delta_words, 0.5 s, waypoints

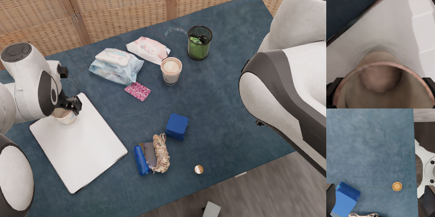R 215 566 284, 1 100 -2, 25 -2 -97, 85. L -334 811 381, 0 100 0, 100 0 2, 71. Camera 871, 0 90 44, 100 0 0

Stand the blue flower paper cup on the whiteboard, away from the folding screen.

L right 25 up 37 near 98 tipaway 0 close 1
